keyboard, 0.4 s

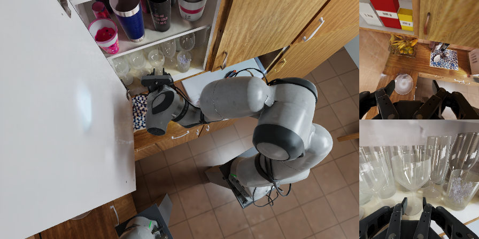R -98 887 467, -3 38 92, 100 0 3, 41. L -547 741 -86, -22 87 43, 87 -2 50, 89. Camera 1497, 0 97 25, 100 0 0

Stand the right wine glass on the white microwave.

R> a1 f2 w17 x40
